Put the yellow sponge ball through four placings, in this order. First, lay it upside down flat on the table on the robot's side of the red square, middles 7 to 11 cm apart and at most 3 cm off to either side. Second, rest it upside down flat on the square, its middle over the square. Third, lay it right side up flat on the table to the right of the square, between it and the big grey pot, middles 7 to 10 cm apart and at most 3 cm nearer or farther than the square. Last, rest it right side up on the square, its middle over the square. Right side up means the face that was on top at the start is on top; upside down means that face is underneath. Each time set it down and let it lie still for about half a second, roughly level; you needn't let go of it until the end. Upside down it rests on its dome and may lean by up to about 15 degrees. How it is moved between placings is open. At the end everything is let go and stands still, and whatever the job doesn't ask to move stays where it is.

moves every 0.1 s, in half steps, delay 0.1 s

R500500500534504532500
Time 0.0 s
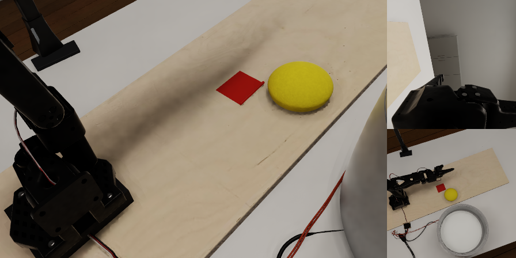C549 R520523349574511566484599501115

R499494502571508562500
R499494502584510572500
R498498504582508573500
R501524494551510553500
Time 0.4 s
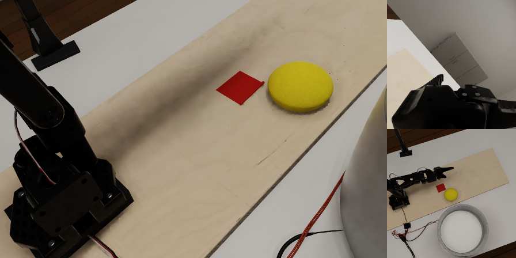C549 R521524348574511566447571546115

R504550482522510534500
R503564477512512532493
R507564475512514532493
R508564477513514530492
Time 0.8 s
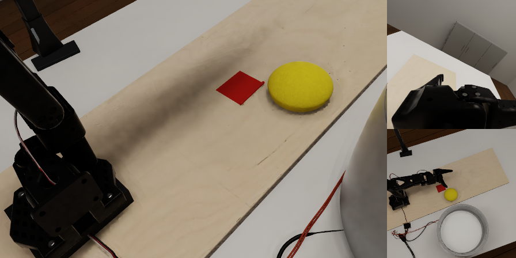C549 R521532346574519564436548560114

R508566477513514530495
R505568478513516530494
R507566479513516530500
R505540489507510518500
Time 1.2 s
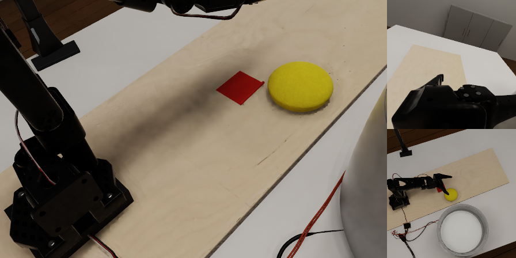C549 R522546341575531558435525571104

R504534491507508514495
R504538491510510517500
R503544488507510518500
R502522495507506510500
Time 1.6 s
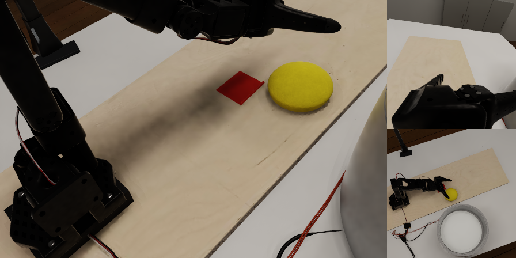C549 R522554339575537555436515576099

R502520496507506510500
R502520496507506510500
R502520496505506509500
R503514497506506507500
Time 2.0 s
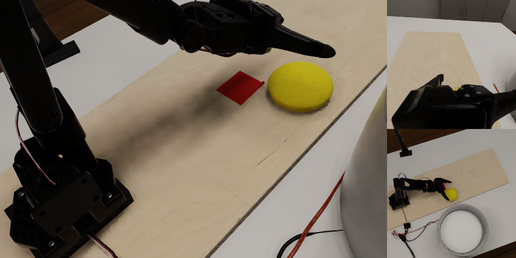C549 R522559338574541553438509578098

R503514497507506505500
R504512500507506505500
R504512500507506505500
R503510497505504504500
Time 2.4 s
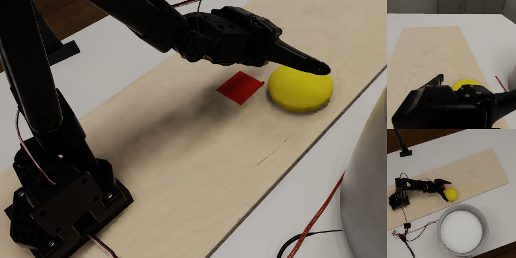C549 R522563337573544552440504580098

R503504499
R504498502
R504496502
R504498502
R504496502
R504496502
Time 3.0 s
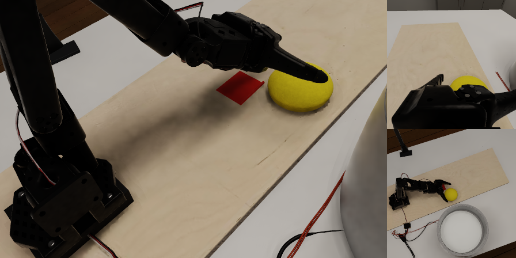C549 R522565337572546551441502581098

R504496502
R504496502
hold
hold
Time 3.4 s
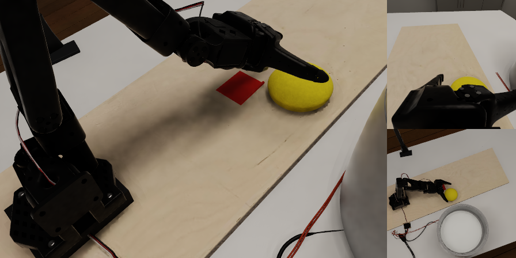C549 R522564337573546551442502581098

hold
R500506500
R500512500
R500516500
R502512501
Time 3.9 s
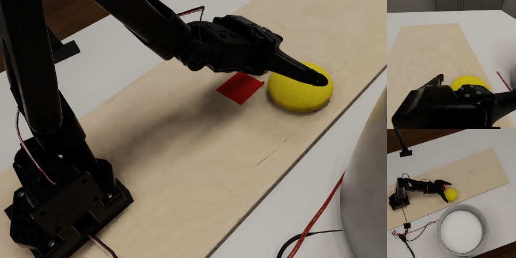C549 R522566337573545551442501581098

R502512501
R502512501
R501512498
R501512498
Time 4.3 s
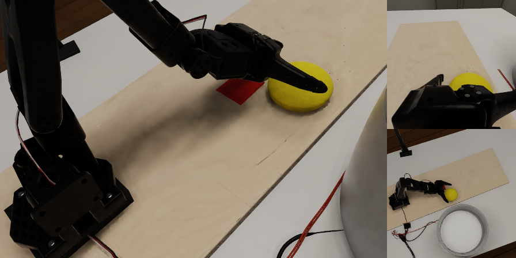C549 R523568337573545551442501581098

R502514501
R502514501
R502514501
R502514501
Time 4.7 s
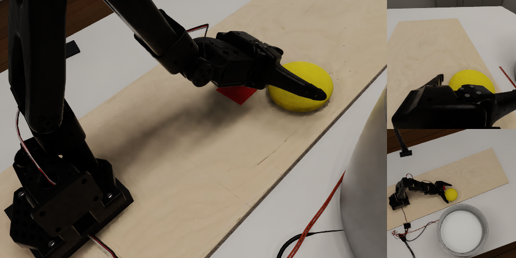C549 R523571337573545551442501581098

R500512500
R500512500
R500514500
R500514500
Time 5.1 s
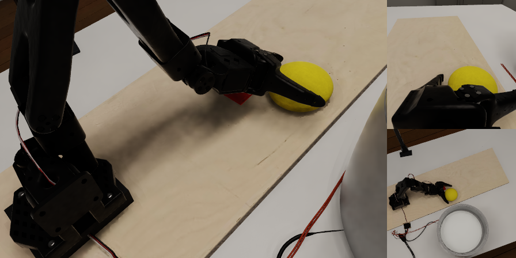C549 R523574337573545551442501581098

R500514500
R500514500
R500512500
R500512500
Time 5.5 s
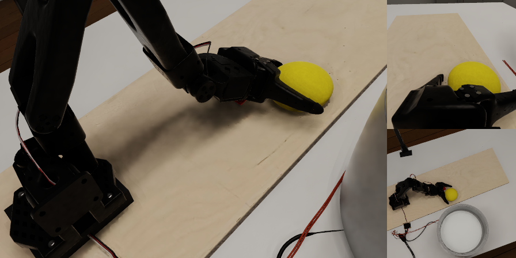C549 R523576337573545551442501581098

R500514500
R499516497
R497520497
R495524496
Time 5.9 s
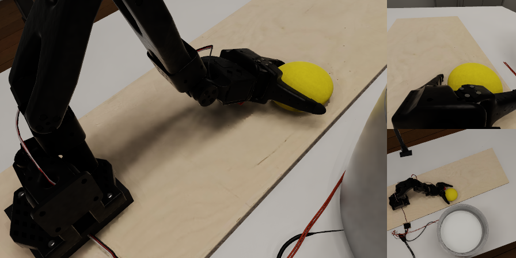C549 R525577338575541552442502582098

R493524495498500505500
R493526495497500507500
R492530494495500507500
R500500500500500500500
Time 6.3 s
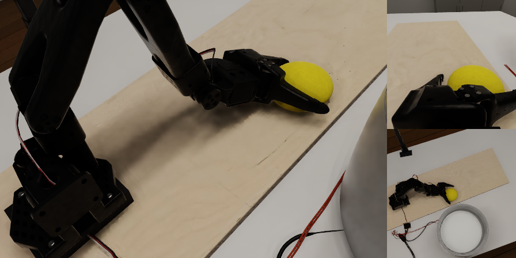C549 R526577339576538553442501582098

R500500500500500500500
R496510498
R495510496
R495500487498502504477
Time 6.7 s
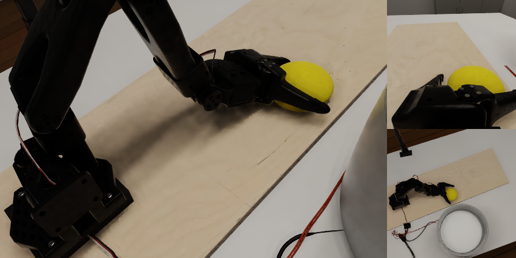C549 R526576339576536553442501582098

R495490476497506503477
R494492478496506505460
R494498489498502504460
R497480497499500502467
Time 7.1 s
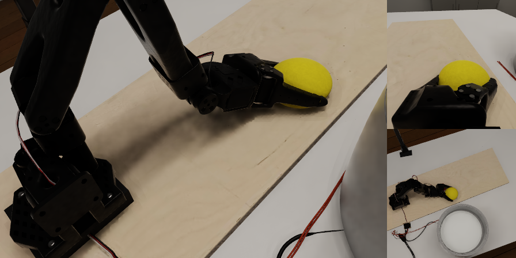C549 R525576336577539551445501583069

R499462497499500502468
R498452499499500502468
R496456498499500502468
R498474499
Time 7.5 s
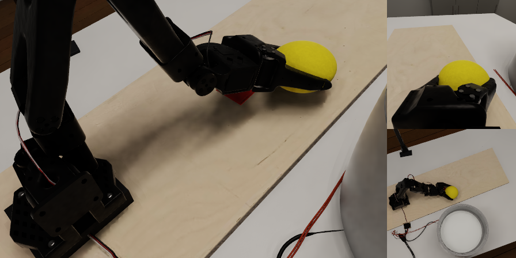C549 R525569336577539550445501584067

R498494499
R496502498
R496502498
R496502498
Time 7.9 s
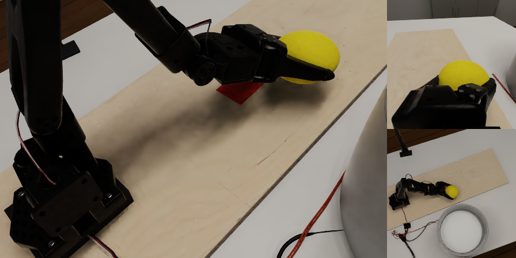C549 R526566336577538551445501584067

R496502498
hold
hold
hold
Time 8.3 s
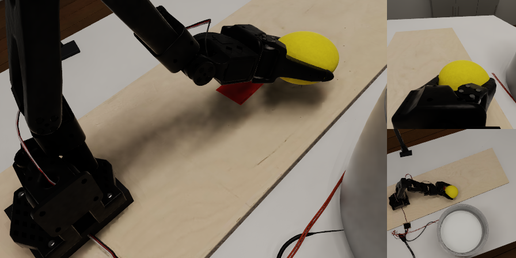C549 R525567336577539550445501584067

R500500500464482478490
R500500500431464454490
R498502499418460447490
R500502500418460447490
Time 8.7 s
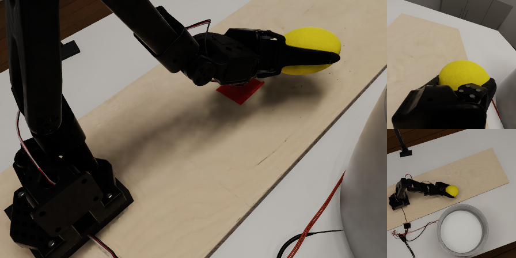C549 R525566336577540550436538567067

R501502498420462448490
R501500498420462448490
R501504498418462449490
R501504498418462449490
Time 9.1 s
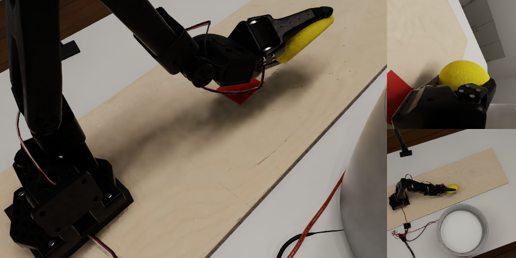C549 R525565336577539550451586509067

R501504498418462449490
R501502498418462449490
R501502498420462449490
R501502498420462449490
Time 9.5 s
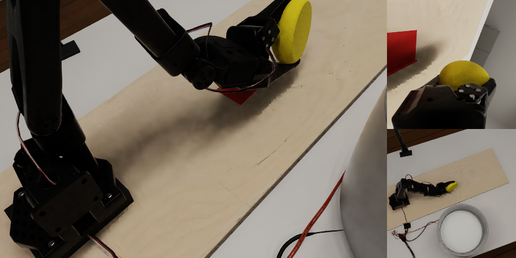C549 R525566336578539549492583445067

R501502498418460449490
R501502498417460450490
R501502498419460451490
R501502498417460450490
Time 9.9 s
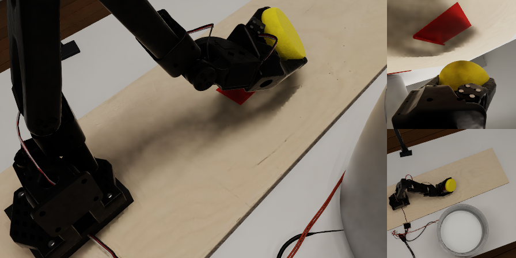C549 R525567336578540548537531413067

R475500513457468464490
R448502525497476481490
R439506530507478488490
R435512533509474489490
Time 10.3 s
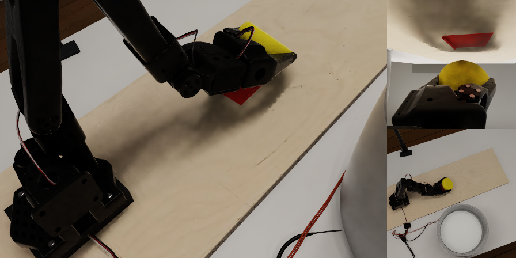C549 R520566337578534553557499418067

R434518532509474489490
R448518523504480495490
R462516518508484492490
R462518518512484488490
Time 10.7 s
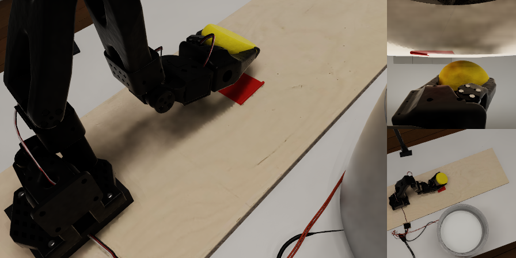C549 R510568342572524565567499426067

R469516515507488494490
R487514510503494497490
R497516507
R499514502501498498529
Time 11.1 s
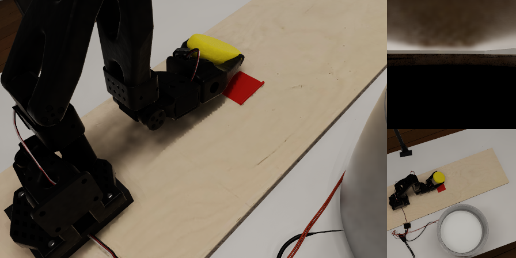C549 R505572343569520570571499430067

R501506498498500499529
R504506491497504501524
R509502489500506500507
R506500492
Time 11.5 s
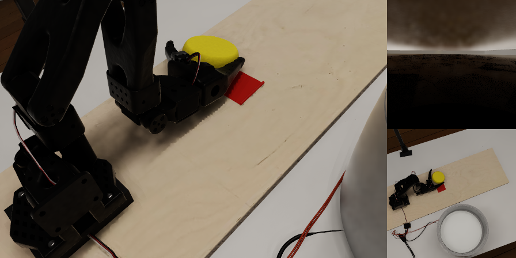C549 R506573343569519570571499430094

R504500495486500503500
R503500497471498507500
R503496497464496506500
R503496499466494507500
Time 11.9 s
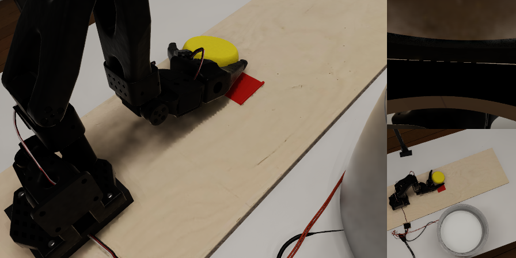C549 R506573343568531566571494430094

R503496499466492507500
R503496499466492507500
R502496501468490508500
R503496503470490509500
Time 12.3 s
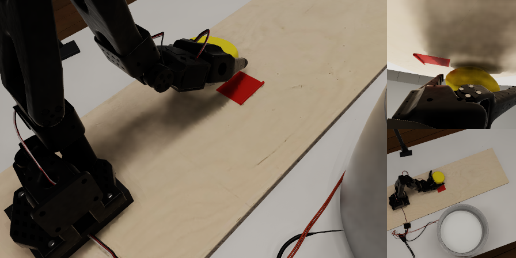C549 R506574342561553559576483437094

R504492506471488507500
R505490509471486507500
R504494511471484507500
R503494512473482508500
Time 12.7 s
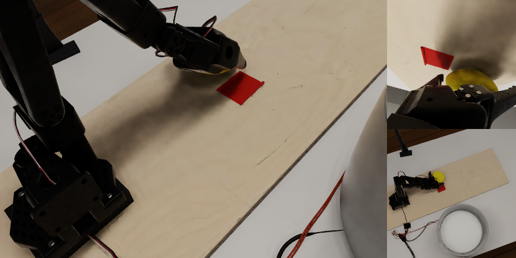C549 R505575341550572548583477449094

R501494512472480509500
R501496512472480509500
R501496512485488504500
R500500509496494500500
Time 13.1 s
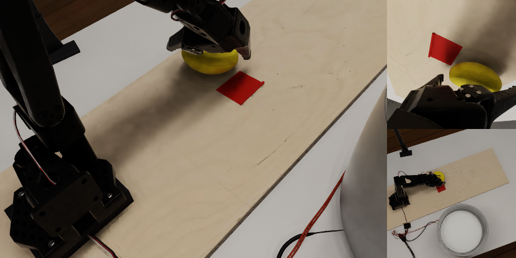C549 R507573342540583539589475461094

R498502505
R498502504
R498502504
R498502505
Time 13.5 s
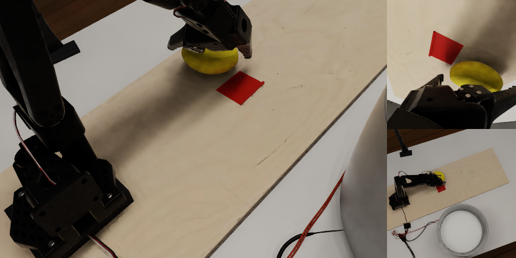C549 R507573343540583539589475462094

R498502504
hold
hold
hold
